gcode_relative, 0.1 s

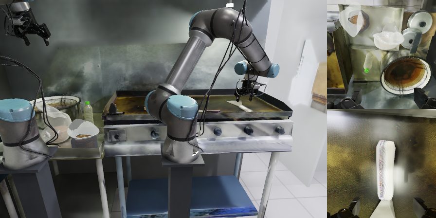R 536 -814 56, 24 0 -97, -8 100 -1, 87. L 373 372 428, 47 2 -88, -2 100 1, 87. Camera -678 -193 465, 94 -6 -35, -6 -100 0

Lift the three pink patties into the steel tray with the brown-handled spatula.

T1 G91 G1 X-0.2 Y1.5 Z0.4 A0.3 B0.0 C-0.5 S87.6
